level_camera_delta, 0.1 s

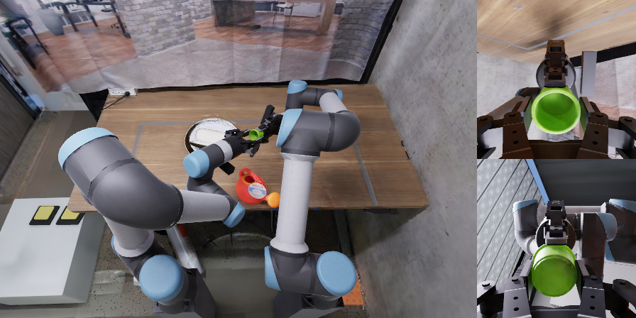R 73 816 668, -64 -38 -67, -26 93 -27, 39. L 49 804 644, 64 37 67, -72 0 69, 44. Camera 1054, 0 83 56, 100 1 0

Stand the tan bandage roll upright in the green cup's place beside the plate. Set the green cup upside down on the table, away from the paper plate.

R501500500500500500461 L500500500500500500531
